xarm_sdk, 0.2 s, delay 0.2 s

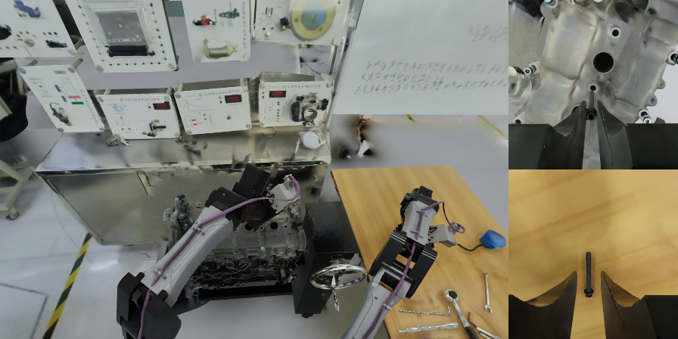R 352 -578 40, -17 -40 -90, -93 35 2, 23. L 383 -84 230, 40 -50 -77, -90 -37 -23, 10. Camera -50 -34 888, 70 -4 -72, -7 -100 -1
right.set_servo_cartesian([351.9, -577.7, 40.0, 178.9, -25.4, -110.3])
right.set_gripper_position(228)
left.set_servo_cartesian([382.9, -84.1, 229.7, -163.1, -36.6, -78.2])
left.set_gripper_position(97)

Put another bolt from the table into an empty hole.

right.set_servo_cartesian([351.3, -576.7, 38.2, 178.7, -25.2, -110.4])
right.set_gripper_position(238)
left.set_servo_cartesian([384.5, -84.4, 224.3, -163.9, -36.1, -77.7])
left.set_gripper_position(0)
